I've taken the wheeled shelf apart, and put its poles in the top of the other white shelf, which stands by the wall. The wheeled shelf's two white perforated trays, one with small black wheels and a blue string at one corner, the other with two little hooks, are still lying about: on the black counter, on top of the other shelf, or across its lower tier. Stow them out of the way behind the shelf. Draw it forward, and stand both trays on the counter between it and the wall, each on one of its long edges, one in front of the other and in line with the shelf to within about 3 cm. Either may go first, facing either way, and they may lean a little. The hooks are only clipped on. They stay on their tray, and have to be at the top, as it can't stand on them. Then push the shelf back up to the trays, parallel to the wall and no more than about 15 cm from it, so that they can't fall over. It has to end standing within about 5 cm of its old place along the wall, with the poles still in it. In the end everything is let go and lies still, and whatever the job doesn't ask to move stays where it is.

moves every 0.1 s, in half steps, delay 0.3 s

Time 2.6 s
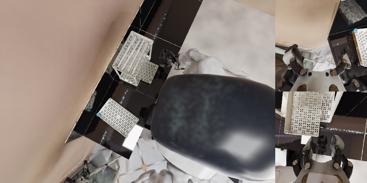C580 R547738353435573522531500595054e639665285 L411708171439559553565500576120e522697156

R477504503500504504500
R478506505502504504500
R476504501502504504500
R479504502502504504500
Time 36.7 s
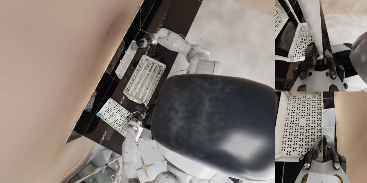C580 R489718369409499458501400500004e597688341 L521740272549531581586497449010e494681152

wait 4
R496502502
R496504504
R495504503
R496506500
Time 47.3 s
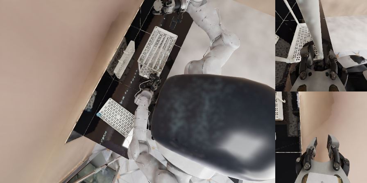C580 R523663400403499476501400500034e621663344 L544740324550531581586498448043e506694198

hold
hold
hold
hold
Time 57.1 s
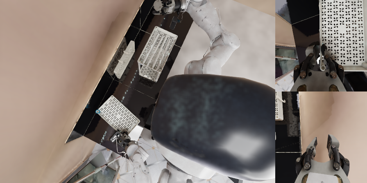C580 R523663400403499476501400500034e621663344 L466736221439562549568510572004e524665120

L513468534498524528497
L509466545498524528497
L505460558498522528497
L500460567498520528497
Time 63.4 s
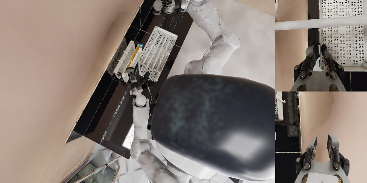C580 R523663400403499476501400500034e621663344 L487721334468500595500600499004e509695199

L496506500
L497504499499500498532
L497504499499500498532
L496504497499500498523
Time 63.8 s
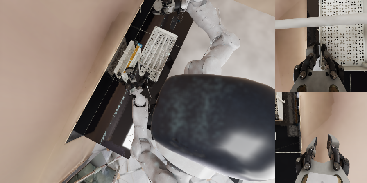C580 R523663400403499476501400500034e621663344 L486722335468500595500600500004e509695200

L496502497500500500505
L497502499
L499504498
hold
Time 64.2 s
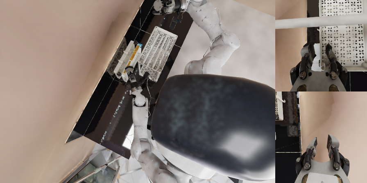C580 R523663400403499476501400500034e621663344 L486722335468500595500600500034e509695200

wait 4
L513500494
L525500487
L542502481499502494500
L553504476496504488500
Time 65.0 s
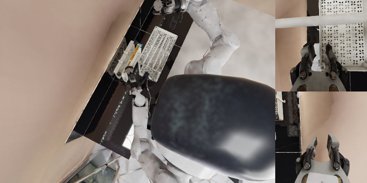C580 R523663400403499476501400500034e621663344 L486722334468500595500600500034e509695200

L542504477494506479507
L529504483493508468507
L519500484494508465509
L517500485492508466506
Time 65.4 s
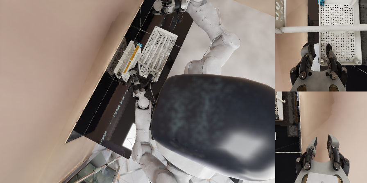C580 R523663400403499476501400500034e621663344 L494723330469504595506600498036e511697195

L515502486492510466508
L514498488494510465506
L510500488491508464507
L511500490491508464505
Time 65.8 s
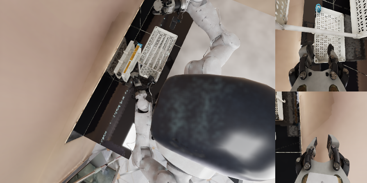C580 R523663400403499476501400500034e621663344 L498725327478517596530595490046e510698188

L508498494492510466500
L506498495492510466500
L503498496492508466500
L501498497492508466500
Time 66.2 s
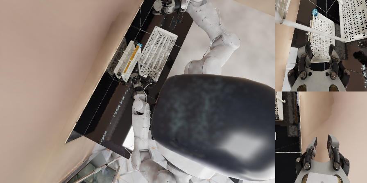C580 R523663400403499476501400500034e621663344 L501726325491528596553582481054e510698185

L502498499492510466500
L503496501494510465500
L514500497494508465500
L524506495492508466500
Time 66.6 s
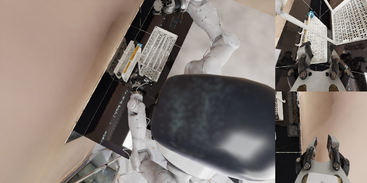C580 R523663400403499476501400500034e621663344 L503727323507535593571564471055e509697186

L541510488492510466500
L552514483492510466500
L562518480490508467500
L566518480492506471500
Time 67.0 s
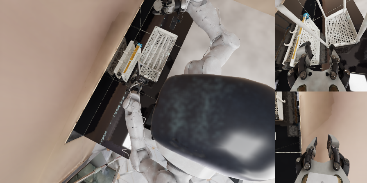C580 R523663400403499476501400500034e621663344 L508728322523536590583542462055e509697187

L555512484495506478500
L550510484495506480500
L548512485495504480500
L545512486496504484500
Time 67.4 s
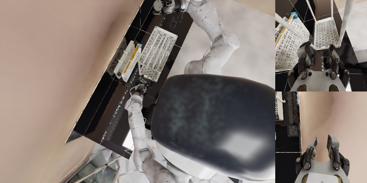C580 R523663400403499476501400500034e621663344 L519732318536535587587521456055e513699186

L537510488495504487500e501500493
L530508489496504488500e495498494
L522508491496504493500
L519506493497502495500
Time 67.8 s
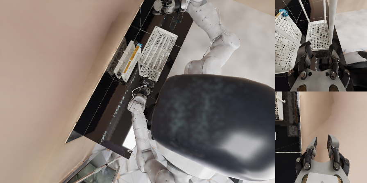C580 R523663400403499476501400500034e621663344 L528734315542533584588508453055e517700185

L520506495497502495500
L520504495499502494500
L518504495499502494500
L520504495497504495500e490498498
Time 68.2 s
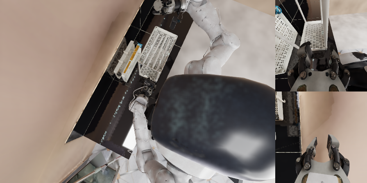C580 R523663400403499476501400500034e621663344 L532735313545532583587502451055e516700184

L515504495e486496498
L505504497
hold
hold
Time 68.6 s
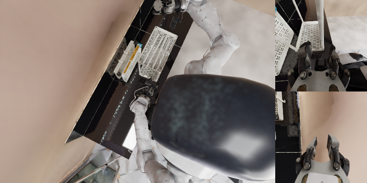C580 R523663400403499476501400500034e621663344 L535736313548531582587498450055e517700184

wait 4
L505502506
L508504512
L515508526502500499493
L521512537502500499493
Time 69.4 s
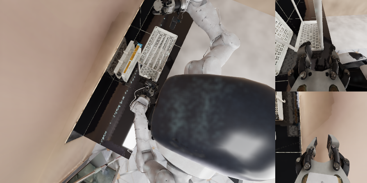C580 R523663400403499476501400500034e621663344 L536736312548531582586498450055e516700184

L528516542500500500490
L527516545500500500494
L522512536499500498494
L515508526
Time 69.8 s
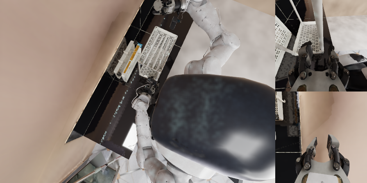C580 R523663400403499476501400500034e621663344 L539738318548531582587498450048e517700189

L508504512500500500460
L504500504501502502460
L501500502501500502473
L500500500500500500492
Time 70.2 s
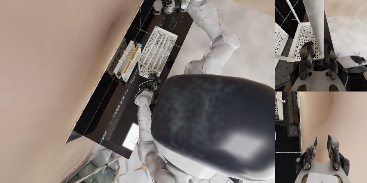C580 R523663400403499476501400500034e621663344 L543741324548531582587497450034e519699196

L500498500500500500492
L500498500500500500492
L496500496
L490500489
L478498475
L467498465
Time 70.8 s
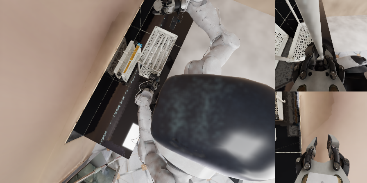C580 R523663400403499476501400500034e621663344 L543741325548531582587498450009e519699196

L458500461
L457500459500500500492
L453500456
L455500455
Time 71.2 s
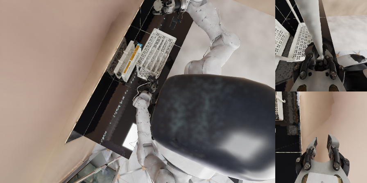C580 R523663400403499476501400500034e621663344 L539741319549531582586498450009e517699191

L457498459
L462498465500502500492e466488472
L470498477e466488481
L474502484
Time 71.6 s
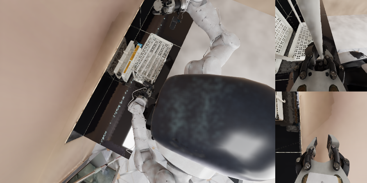C580 R523663400403499476501400500034e621663344 L531741310549531581586497449009e513699184

L477500489
L478500491
L479500497
L479500502e477490503
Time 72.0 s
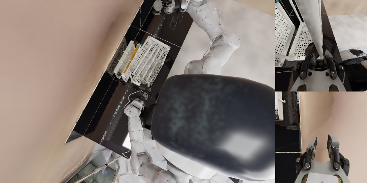C580 R523663400403499476501400500034e621663344 L526741306550531581586497448009e508697180

L480500505e476488505
L486502503
L487502505
L487502505
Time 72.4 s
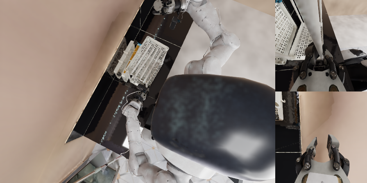C580 R523663400403499476501400500034e621663344 L522740306550530581586497448009e506696180

L490500503
L494500501e489494501
hold
hold
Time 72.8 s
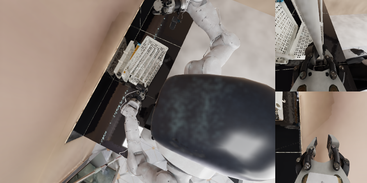C580 R523663400403499476501400500034e621663344 L520741306550531581586498448009e504695181

hold
hold
hold
L498500501500496500492
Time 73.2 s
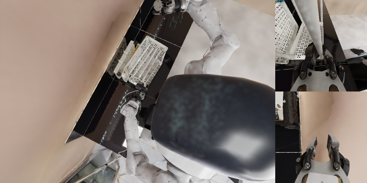C580 R523663400403499476501400500034e621663344 L520740306550531581586498448009e503694182

L498500501500492500492
L502500499500492500492
L499500498500490500492
L498500501500490500492
L498500501500492500492
L498500501500494500492
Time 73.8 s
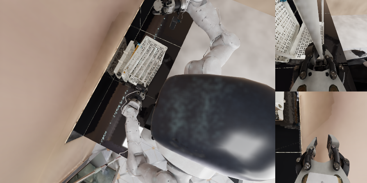C580 R523663400403499476501400500034e621663344 L520741306546531583588498452009e504695180

hold
hold
hold
hold
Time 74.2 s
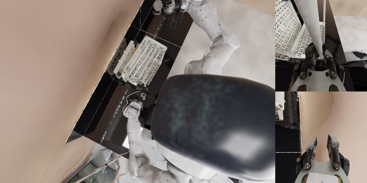C580 R523663400403499476501400500034e621663344 L520741307542531585590498456008e506696178

L498500501500498500492
L498500501500496500493
L500500504500492500493
L501500506500490500493
L504498507500490500493
L504498507500490500493
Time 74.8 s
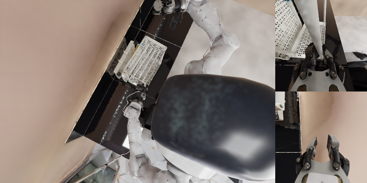C580 R523663400403499476501400500034e621663344 L519741307540531586591498459008e506696178

L504498507500492500493
L503500505500494500493
L502500504
hold
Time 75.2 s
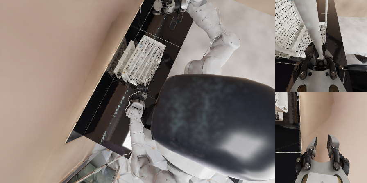C580 R523663400403499476501400500034e621663344 L519740308534531589594498465008e509697177

hold
hold
L503500501500500500540
L503500501500500500540
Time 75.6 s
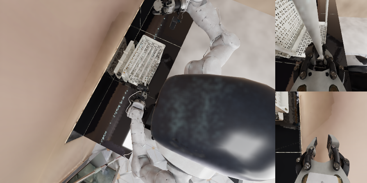C580 R523663400403499476501400500034e621663344 L520740309532531589594498467008e510698177

L501498502500500500534
L501498502500500500514
hold
hold
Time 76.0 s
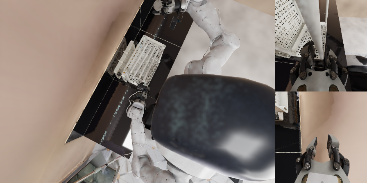C580 R523663400403499476501400500034e621663344 L520741309532531589594498467042e510698177

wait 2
L498498492
L495496487
L487494471
L484488459
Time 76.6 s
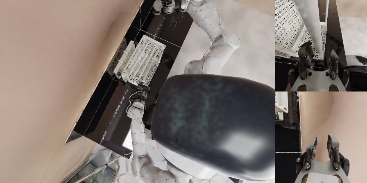C580 R523663400403499476501400500034e621663344 L520740309532531589594498467050e510698176

L489494470
L492494475
L493492472
L488494472
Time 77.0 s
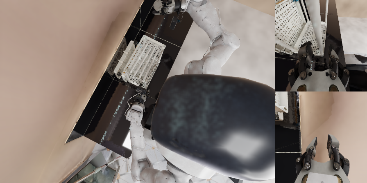C580 R523663400403499476501400500034e621663344 L518738303532531590594498467050e509697171

L493496477
L493496481
L495498487
L496498488
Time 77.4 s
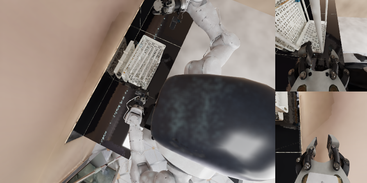C580 R523663400403499476501400500034e621663344 L516737299532531590594498467050e508696167

L497498486
L495498485
L495500485
L495502491
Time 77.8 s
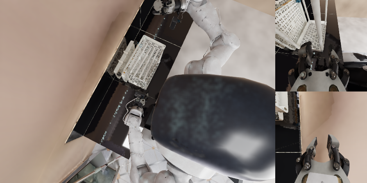C580 R523663400403499476501400500034e621663344 L515736296532531590594498467050e508695164

L498502496
hold
hold
hold
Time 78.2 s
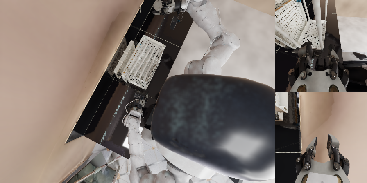C580 R523663400403499476501400500034e621663344 L515735294532531589594498467050e508694162

hold
hold
hold
hold
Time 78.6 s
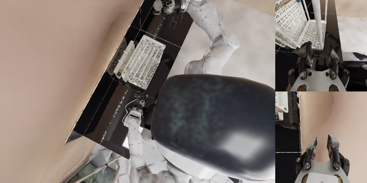C580 R523663400403499476501400500034e621663344 L515735294532531589594498467050e508694162

hold
hold
hold
hold
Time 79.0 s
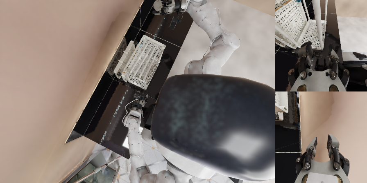C580 R523663400403499476501400500034e621663344 L515735294532531589594498467050e508694162

hold
hold
hold
hold
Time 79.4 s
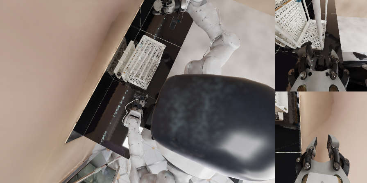C580 R523663400403499476501400500034e621663344 L515735294532531589594498467050e508694162

done
